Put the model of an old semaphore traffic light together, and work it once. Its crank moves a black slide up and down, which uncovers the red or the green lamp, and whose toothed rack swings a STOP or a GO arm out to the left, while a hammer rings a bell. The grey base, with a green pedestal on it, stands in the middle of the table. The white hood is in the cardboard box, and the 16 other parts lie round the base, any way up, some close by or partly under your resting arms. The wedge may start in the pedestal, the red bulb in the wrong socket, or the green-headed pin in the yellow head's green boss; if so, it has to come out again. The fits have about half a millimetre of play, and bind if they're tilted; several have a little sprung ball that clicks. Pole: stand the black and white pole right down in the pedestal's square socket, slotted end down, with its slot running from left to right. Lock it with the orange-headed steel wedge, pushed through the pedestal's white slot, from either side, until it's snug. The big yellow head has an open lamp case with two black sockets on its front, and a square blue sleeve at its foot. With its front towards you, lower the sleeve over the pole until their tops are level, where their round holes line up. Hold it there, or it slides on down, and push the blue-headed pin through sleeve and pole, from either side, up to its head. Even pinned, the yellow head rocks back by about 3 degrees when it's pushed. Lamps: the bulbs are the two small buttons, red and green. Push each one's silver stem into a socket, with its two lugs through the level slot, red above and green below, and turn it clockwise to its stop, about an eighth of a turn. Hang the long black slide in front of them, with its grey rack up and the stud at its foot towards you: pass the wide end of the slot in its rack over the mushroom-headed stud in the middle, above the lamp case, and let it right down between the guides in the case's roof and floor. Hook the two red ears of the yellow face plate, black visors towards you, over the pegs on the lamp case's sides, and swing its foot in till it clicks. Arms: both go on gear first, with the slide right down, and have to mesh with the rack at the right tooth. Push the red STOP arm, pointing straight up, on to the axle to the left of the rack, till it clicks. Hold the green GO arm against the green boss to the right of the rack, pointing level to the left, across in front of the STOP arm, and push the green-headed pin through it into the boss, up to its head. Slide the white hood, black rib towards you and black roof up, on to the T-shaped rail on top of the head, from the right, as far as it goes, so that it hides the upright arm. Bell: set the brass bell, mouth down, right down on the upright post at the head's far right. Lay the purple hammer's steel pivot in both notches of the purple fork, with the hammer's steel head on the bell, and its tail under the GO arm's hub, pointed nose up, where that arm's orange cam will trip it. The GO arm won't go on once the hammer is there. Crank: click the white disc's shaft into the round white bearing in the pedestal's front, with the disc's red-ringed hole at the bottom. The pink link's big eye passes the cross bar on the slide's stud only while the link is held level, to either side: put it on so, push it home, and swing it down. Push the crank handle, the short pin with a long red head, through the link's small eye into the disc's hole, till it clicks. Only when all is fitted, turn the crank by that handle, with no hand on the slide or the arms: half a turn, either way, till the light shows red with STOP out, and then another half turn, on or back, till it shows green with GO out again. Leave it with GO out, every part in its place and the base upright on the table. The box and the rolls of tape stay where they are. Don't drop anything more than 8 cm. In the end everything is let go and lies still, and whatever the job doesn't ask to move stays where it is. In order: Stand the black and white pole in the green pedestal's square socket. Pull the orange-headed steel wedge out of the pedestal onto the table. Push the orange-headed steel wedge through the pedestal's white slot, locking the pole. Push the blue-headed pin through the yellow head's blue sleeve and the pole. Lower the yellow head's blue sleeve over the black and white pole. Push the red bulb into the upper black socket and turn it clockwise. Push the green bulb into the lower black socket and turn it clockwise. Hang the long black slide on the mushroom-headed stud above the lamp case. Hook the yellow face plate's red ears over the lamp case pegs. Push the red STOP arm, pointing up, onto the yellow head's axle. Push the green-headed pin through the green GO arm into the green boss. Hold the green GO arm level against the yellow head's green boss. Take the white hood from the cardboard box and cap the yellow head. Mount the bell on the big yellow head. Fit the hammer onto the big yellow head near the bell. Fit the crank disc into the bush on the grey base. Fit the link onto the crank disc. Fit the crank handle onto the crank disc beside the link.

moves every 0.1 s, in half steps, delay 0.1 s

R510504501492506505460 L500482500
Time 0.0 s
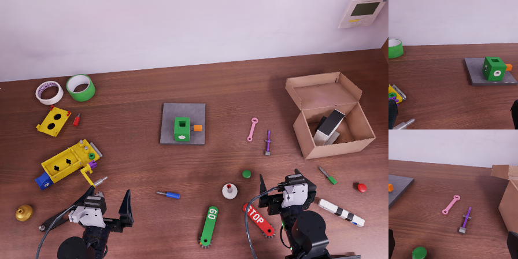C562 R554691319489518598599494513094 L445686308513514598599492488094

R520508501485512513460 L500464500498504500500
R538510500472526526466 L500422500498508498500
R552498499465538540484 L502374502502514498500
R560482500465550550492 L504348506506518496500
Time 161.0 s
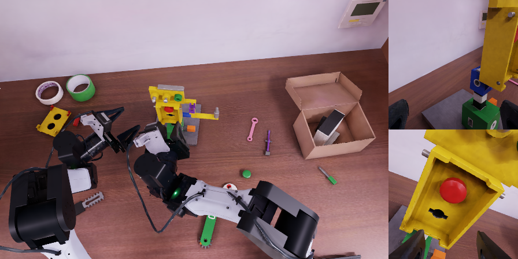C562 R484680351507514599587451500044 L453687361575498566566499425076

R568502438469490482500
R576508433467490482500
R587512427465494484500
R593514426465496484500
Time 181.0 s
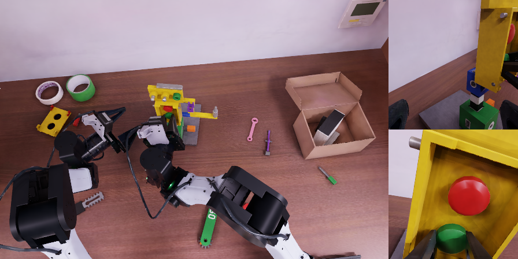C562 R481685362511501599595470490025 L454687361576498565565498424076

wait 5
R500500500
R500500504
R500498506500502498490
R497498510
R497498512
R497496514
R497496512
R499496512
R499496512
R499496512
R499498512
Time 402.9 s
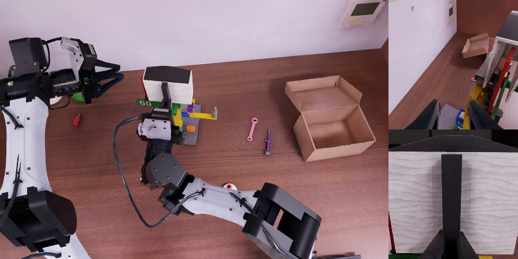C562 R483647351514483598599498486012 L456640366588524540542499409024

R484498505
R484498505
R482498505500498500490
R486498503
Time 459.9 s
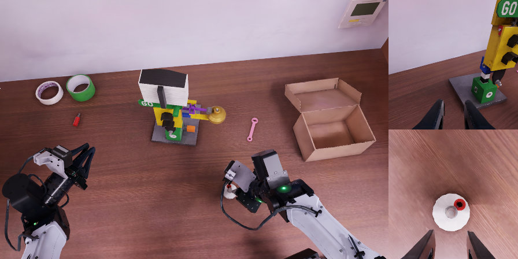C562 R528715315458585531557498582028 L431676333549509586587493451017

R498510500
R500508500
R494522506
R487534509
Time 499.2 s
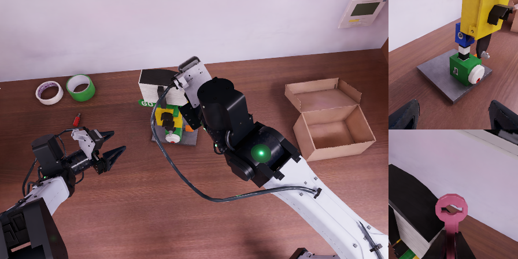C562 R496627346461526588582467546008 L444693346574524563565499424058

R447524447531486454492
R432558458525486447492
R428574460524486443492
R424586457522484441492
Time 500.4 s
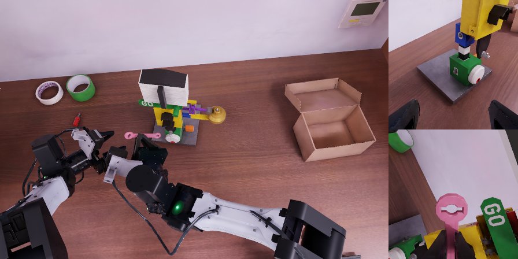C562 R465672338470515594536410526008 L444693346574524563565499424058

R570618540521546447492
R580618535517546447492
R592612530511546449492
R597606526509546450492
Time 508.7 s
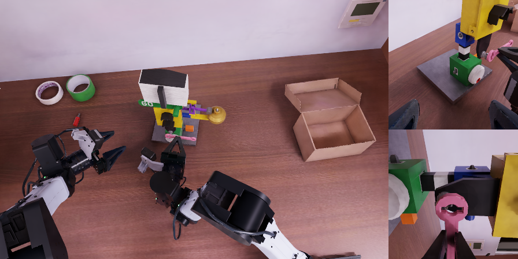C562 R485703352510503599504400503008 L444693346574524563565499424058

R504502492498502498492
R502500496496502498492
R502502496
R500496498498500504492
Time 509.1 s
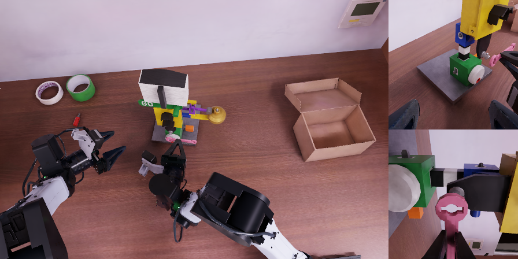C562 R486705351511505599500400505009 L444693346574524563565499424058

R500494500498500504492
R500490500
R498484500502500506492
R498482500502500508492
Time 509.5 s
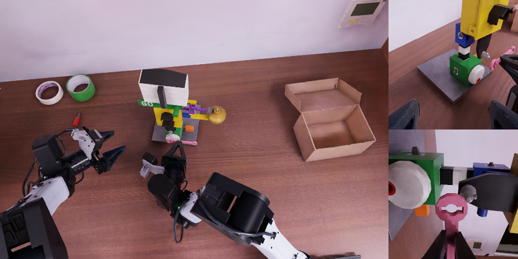C562 R486706351512507599499400507008 L444693346574524563565499424058

R498482502502500506492
R498480500502500506492
R498480502504500506492
R498488500
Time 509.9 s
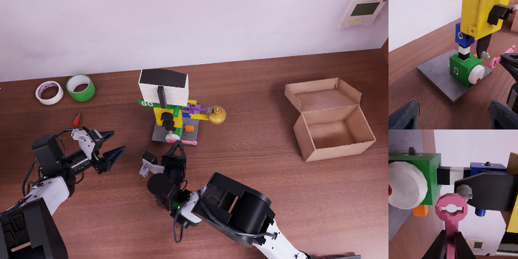C562 R486704351512507599501400506009 L444693346574524563565499424058

hold
hold
hold
hold
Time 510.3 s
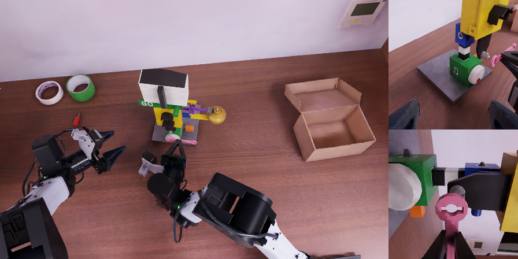C562 R486704351511506599502400506008 L444693346574524563565499424058

hold
hold
hold
R502500504502500500492
R505498508504500500492
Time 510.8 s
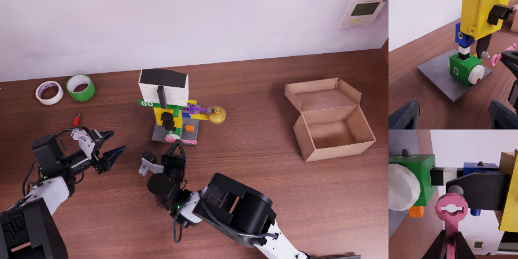C562 R486703351511505599504400505009 L444693346574524563565499424058

R505504508
R506512506498500492492
R506518506498500492492
R506518506498500492492
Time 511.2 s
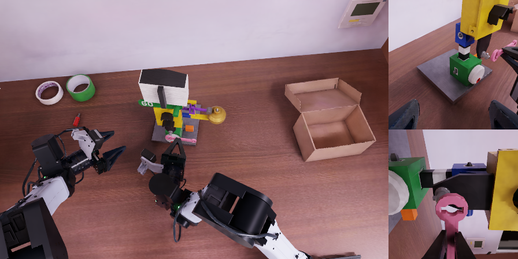C562 R486701351511503599506400502008 L444693346574524563565499424058

R505520508496502492492
R507524510495502490492
R505522510496500492492
R503518510
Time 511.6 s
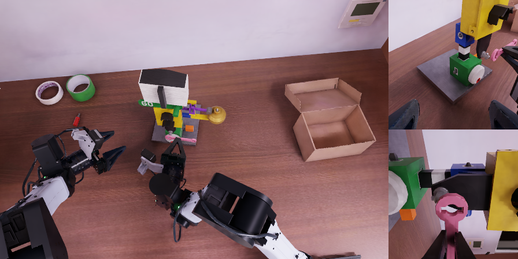C562 R486701351511503599505400502008 L444693346574524563565499424058

R503518510
R503518510
R502518508
R502518508
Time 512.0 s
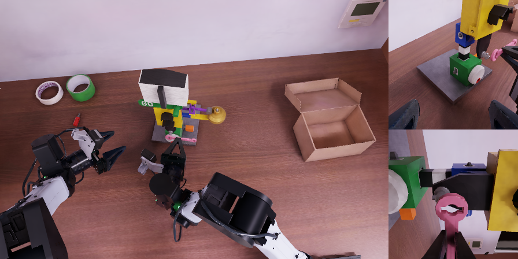C562 R486701351511503599504400502008 L444693346574524563565499424058

R502514508
R500504506
R498498502
R496498500
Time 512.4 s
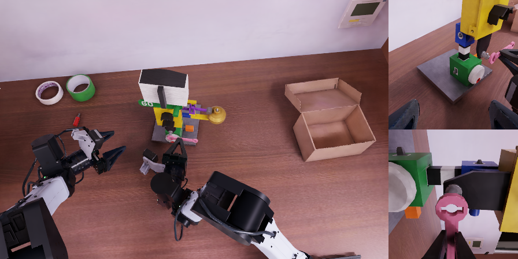C562 R487704352512504599502400503008 L444693346574524563565499424058

R496498500
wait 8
R498500502
R496502504498498500492
R498502506
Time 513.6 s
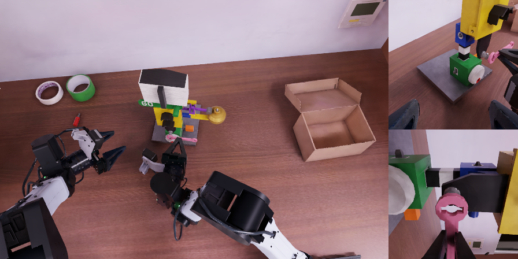C562 R486703353512504599503400503008 L444693346574524563565499424058

R500500508
R502498508
R504498508
R505500508
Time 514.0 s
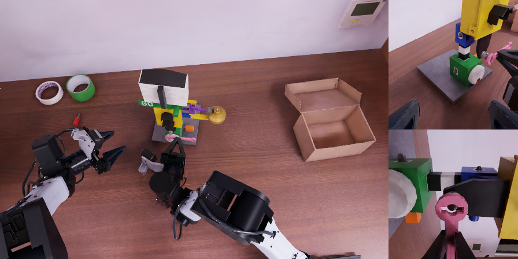C562 R486704353510504599502400504009 L444693346574524563565499424058

R506500506
R504500504
hold
hold
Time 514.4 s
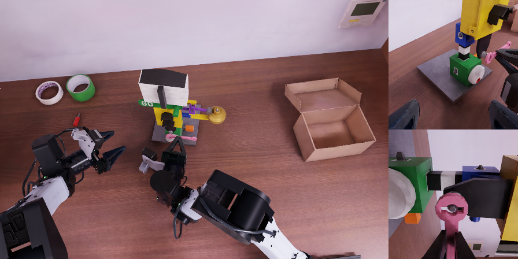C562 R486704354511504599502400504008 L444693346574524563565499424058

hold
R502498504502500500492
R502498506
R503500510504500498492
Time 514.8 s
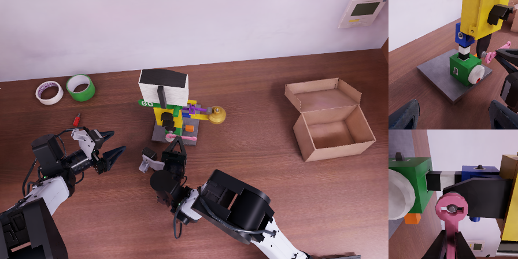C562 R486704354511504599503400504009 L444693346574524563565499424058

R501502512
R501500514
R501498514
R500500508
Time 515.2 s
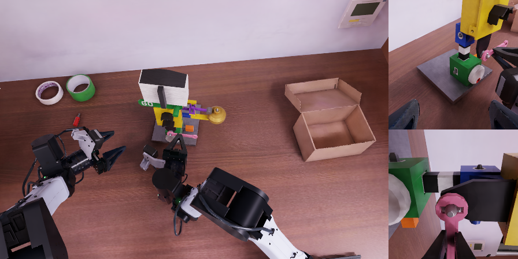C562 R487704356511503599504400502008 L444693346574524563565499424058

R500500504
hold
hold
hold
R500502502504500504492
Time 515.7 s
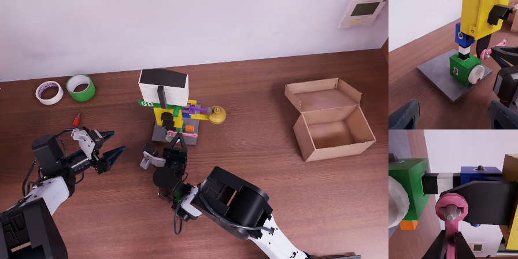C562 R487704357511503599504400502008 L444693346574524563565499424058

R500504502505500512492
R500506500505502520492
R498506500504502528492
R496510500506500540492
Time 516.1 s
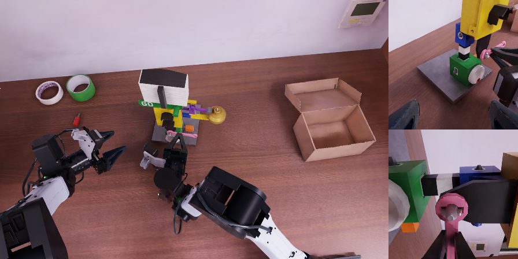C562 R487704357511501599509400500008 L444693346574524563565499424058

R492512498505500548492
R490512497507500557492
R490512497506500561492
R488514497508500565492
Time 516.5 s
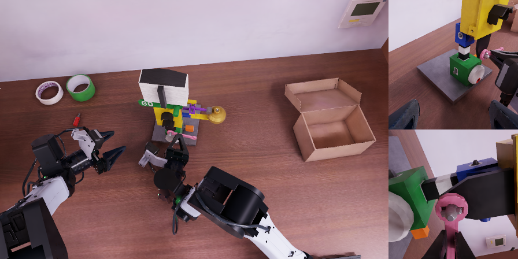C562 R486706357511501599534406497009 L444693346574524563565499424058

R486514497508498569492
R486512497510498571492
R486512497510500573492
R484512497510500573492
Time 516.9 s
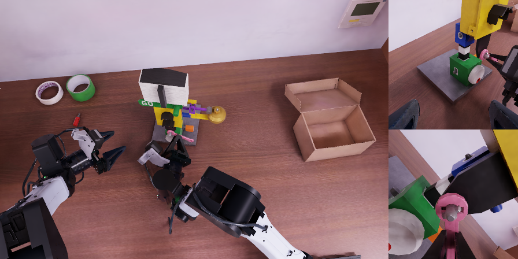C562 R485708357511500599562422493009 L444693346574524563565499424058

R484510497509500575492
R482510497510500573492
R482508497510500573492
R482506497510498573492
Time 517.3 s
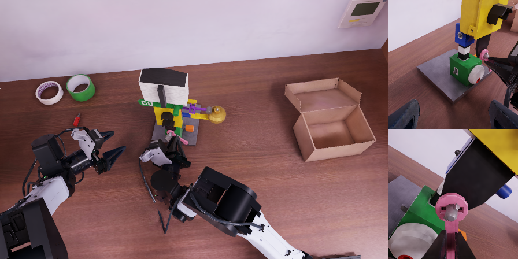C562 R484709357512500599584447490009 L444693346574524563565499424058

R482506497510498571492
R482504497508498569492
R482502495508500565492
R484500495506500559492
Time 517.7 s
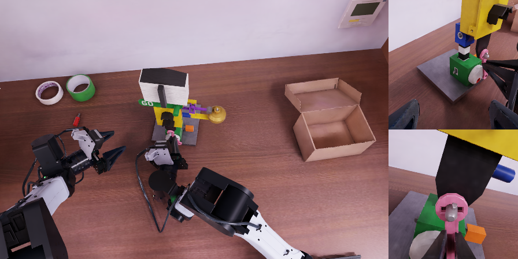C562 R482710357512500599597477488008 L444693346574524563565499424058

R484500495507500553492
R488498497506500536492
R490500495503500524492
R494498496501500514492
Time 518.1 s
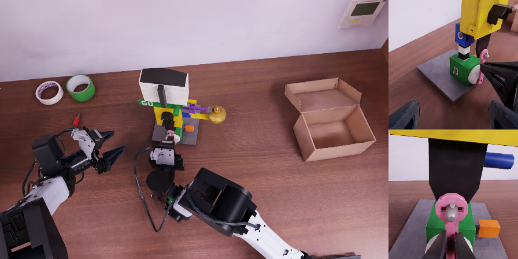C562 R480710358512500599599497488008 L444693346574524563565499424058

R494498496502500508492
R494498496
R494498494
R496498496
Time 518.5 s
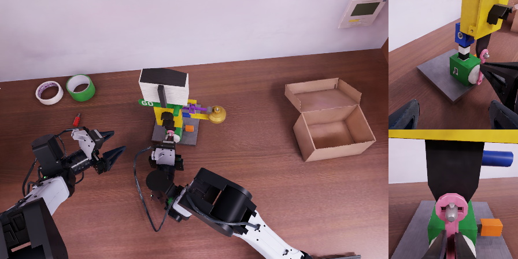C562 R480710358512500599599499488008 L444693346574524563565499424058

hold
R502500500500502500514 L484508505498494500474
R506500504500502500513 L467514512494488502474
R506500504500500500510 L428532524490474505486
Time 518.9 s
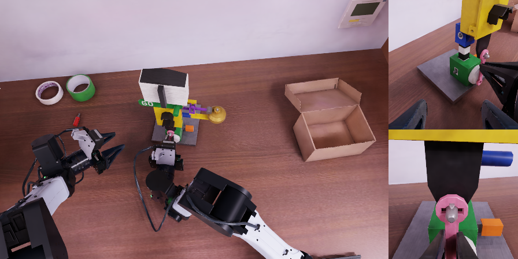C562 R480710358512500599599501488020 L443694346573525563565499424033

R508504502 L398546536485460509500
R506504500 L375554546483452511500
R504504500 L367556552483448513500
R500504492 L360554554483446513500
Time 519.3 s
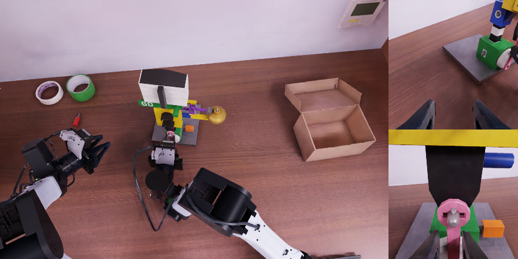C562 R480710358512500599599501488021 L427702352558533575580495440032

R497504484 L359554551483446513500
R498504472 L357556551481444513500
R500504460 L355556549481444513500
R500506442 L372556554483448513500
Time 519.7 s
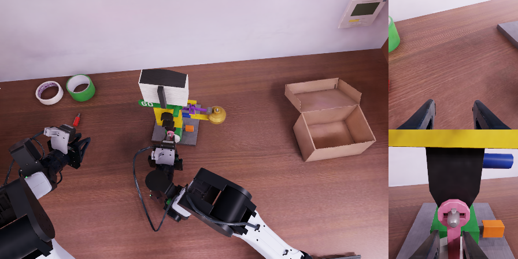C562 R479710356512499599599502488021 L407712359535544583593496463032

R500504432498498496500 L388554559485454511500
R517502447496490496500 L422546555489466509500
R532498464494482496500 L449536549494476506500
R545490491494466498500 L470518532498484504500
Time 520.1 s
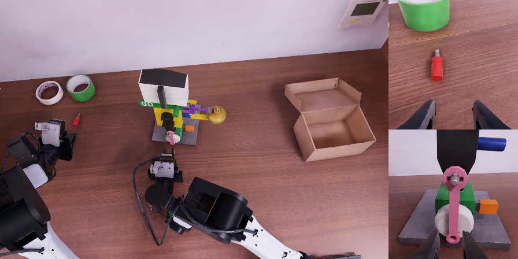C562 R480714348509501600600497491021 L395720366519550585598498480032

R542480507494450502500 L485506521500492504500
R545484521492440500500 L493498516
R539492520490434497500 L495496514
R529494514488428497500 L497498512
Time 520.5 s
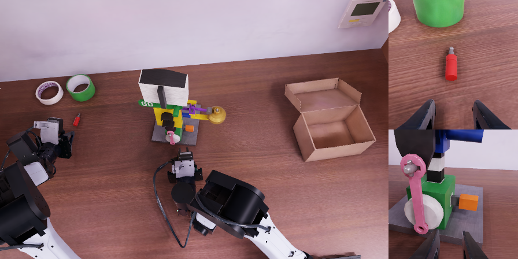C562 R493716350487508599599496514021 L392721368514551585599498484032

R522494505490422497500 L497500512
R520492501490420497500 L499500510
R518492495492418496500 L498500506
R517492491492418494500
